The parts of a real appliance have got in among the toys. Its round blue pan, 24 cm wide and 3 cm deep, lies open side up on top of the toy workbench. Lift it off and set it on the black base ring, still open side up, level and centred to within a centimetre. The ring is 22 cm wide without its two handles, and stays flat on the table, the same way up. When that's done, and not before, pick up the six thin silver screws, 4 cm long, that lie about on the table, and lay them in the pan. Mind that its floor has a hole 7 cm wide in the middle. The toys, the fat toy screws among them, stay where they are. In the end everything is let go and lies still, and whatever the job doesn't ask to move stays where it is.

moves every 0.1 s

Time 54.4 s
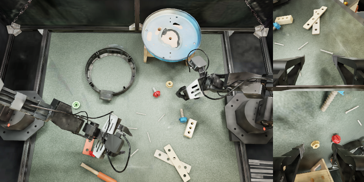C571 R549709326452586517419464453058 L494709273569568478543485589058

R498497500501496497500 L501495507503500500500
R497495501503492494500 L502491515506500500500
R492487502505488492494 L505481523508500500500
R490483502506485490494 L510472531510500499500
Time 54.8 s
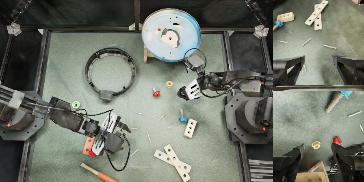C571 R549708327459590516421474444054 L493709278567572483545479587058

R490481500505482489492 L513468534511500498495
R490481498505480489495 L513466534511501498495
R491481496504481489494 L512467535511501500495
R492481495503480489500 L512467535510500500500
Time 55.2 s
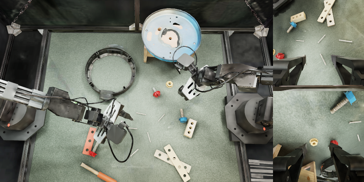C571 R548703327470595512434489426046 L495701290565576492549467581053

R493482494503480490494 L512468535509499501500
R494483494502480490500 L512467535509500501500
R496485493501480490494 L512468536510501502500
R497486493501480491500 L512468536509501503500
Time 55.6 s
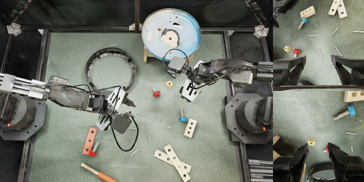C571 R549699325483598508453499412039 L497695301560580501553459574052

R497487492500480491494 L512468537508501503495
R497488491500479491500 L511469538508501504495
R498490491499479492493 L511472539508501505495
R498491491498479492495 L510476538507502506500
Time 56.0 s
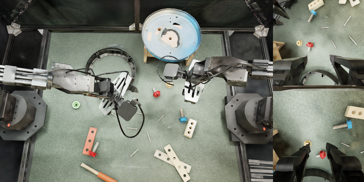C571 R551697323494600504476502403031 L500688314554584508559456567046

R499491491498479492494 L510479539507502507500
R499492490498479492500 L510480539506502508500
R497492492498486496500 L510481539505503509500
R495494495499494500500 L510482540504504509500
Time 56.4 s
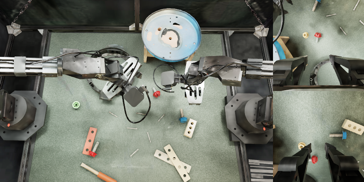C571 R552696321504600501496501400027 L502684327543589512569459560046

R493494498 L510482540503504509495
R493494498 L509484541503504509495
R493494498 L509485540502505509495
R493494498 L509485541501506509500
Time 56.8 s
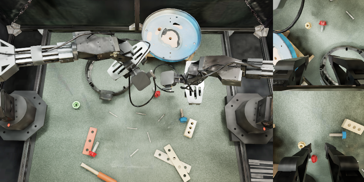C571 R552695321503600501497501400027 L504681340531594513579467552040

R495496498 L508487541500506508500
R497497498 L508488541500506508500
R498498499 L508488538500507506500
L507488533500506505500
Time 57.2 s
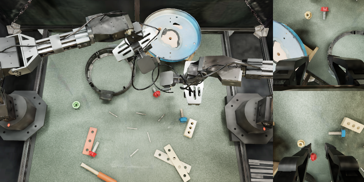C571 R551695321502600500497501400027 L506681354520597510587477544039

L506488527499505503500
L505488516
L504489513500502500495
L504488513500502499495
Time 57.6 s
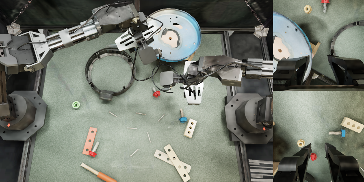C571 R550695321502600501497501400027 L507681360516598508590482540036

L504489513500503499500
L503489513500502499500
L502488513
L503487510500501499500
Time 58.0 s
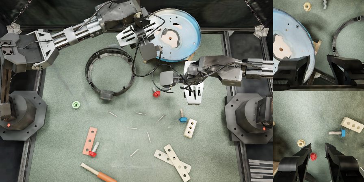C571 R550695321502600501497501400027 L508681363514599507591484537035

L503487510
L502488509500502499500
L502488507
L501488505
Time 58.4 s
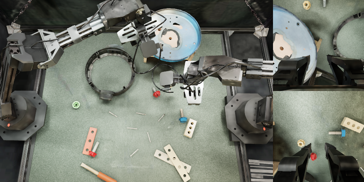C571 R550695321502600501497501400027 L508681365513599506593486535035

L502487503501499497500
L502488502501499497500
L502488502501499497500
L501489501
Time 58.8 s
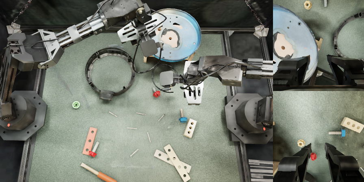C571 R550695321502600501497501400027 L509680365514599507592485535035

L500491501
L500492501
L500492501
L499493500
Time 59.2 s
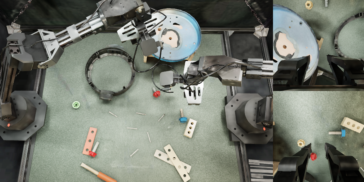C571 R550695321502600501497501400027 L509679366515599507592484535035

L499496500
hold
hold
hold
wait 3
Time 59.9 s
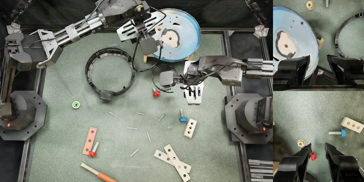C571 R550695321502600501497501400027 L509678366516598508592483535035

hold
hold
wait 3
L500503500
L500506501
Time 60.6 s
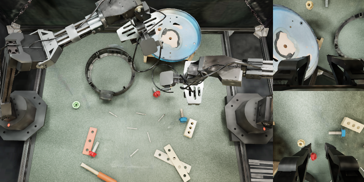C571 R550695321502600501497501400027 L509679366515599507592483535035

L501506500
L501506500
L500507500
L500506500
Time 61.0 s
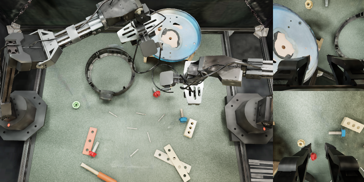C571 R550695321502600501497501400027 L509681366515599507592483535035

L500506500
L500507501
L500506501
L501506502
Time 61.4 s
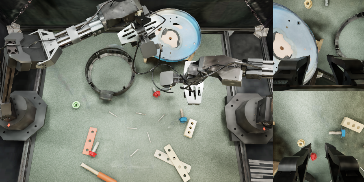C571 R550695321502600501497501400027 L509683366515599508592483535035

L501507501
L501507501499500501500
L501509500
L502510501
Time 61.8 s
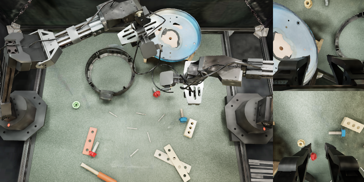C571 R550695321502600501497501400027 L509683366515599507592483535035

L502511501
L502514501
L502517501
L501517501
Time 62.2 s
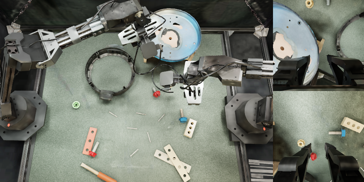C571 R550695321502600501497501400027 L510684366517598508592482535035

L501518501
L500518501
L500519500
L500519500
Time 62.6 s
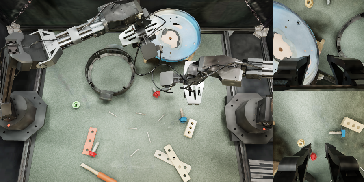C571 R550695321502600501497501400027 L510686366517598508592482535035

L500519500
L499519499
L499519499
L500518500
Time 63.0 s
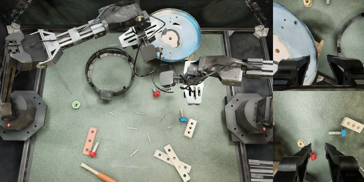C571 R550695321502600501497501400027 L510689366516598508592482535035

L500517500
L500517500
L499518500
L499519500
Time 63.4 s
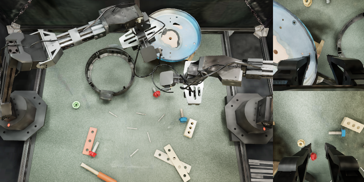C571 R550695321502600501497501400027 L510691366517598508592482535035

L499519500
L499519500
L500500500500500500500
L500500500
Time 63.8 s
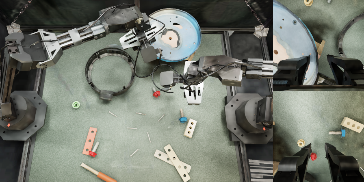C571 R550695321502600501497501400027 L510691367518598508592481535035

L500502500
L500502500
L500500501500500500488
L500498501500500500488
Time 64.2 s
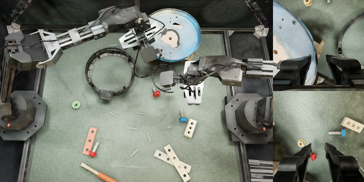C571 R550695321502600501497501400027 L510691367517598508592481535027

L501498500500500500480
L500497501500500500486
L501498501500500500482
L501498500500500500488
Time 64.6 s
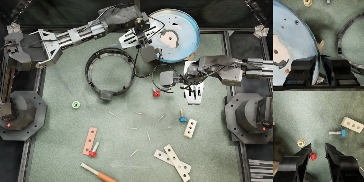C571 R550695321502600501497501400027 L510691366517598508592481535008

L501499501500500500493
L501499502500500500493
L501499502500500500493
L502494502
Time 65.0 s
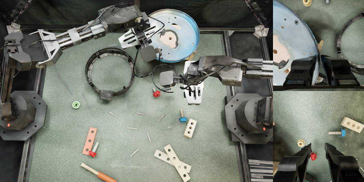C571 R550695321502600501497501400027 L509690366517598508592482536008

L503490501
L503485500
L502482500
L502481500
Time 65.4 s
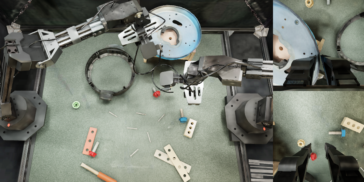C571 R550695321502600501497501400027 L509684367517598508592482536008

L502482500
L503489500
L503497500
L503501500
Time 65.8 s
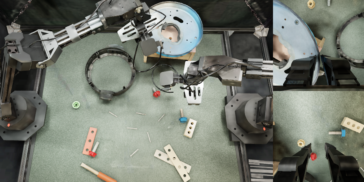C571 R550695321502600501497501400027 L509680367517598508591481536008

L502503501
L502503501
L503504500
L502503501
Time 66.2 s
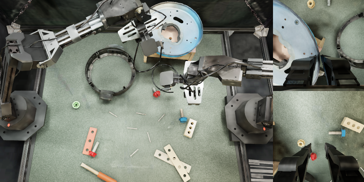C571 R550695321502600501497501400027 L510681367517598508592482536008

hold
hold
hold
L494500498500502500493
L486500496500504500493
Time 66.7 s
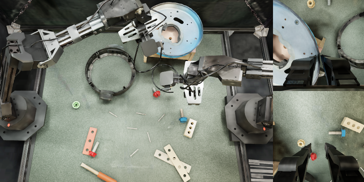C571 R550695321502600501497501400027 L509682367516598508592482534008

L473498492500505500493
L464491490500505498493
L459490489500505498493
L458493489500505499493
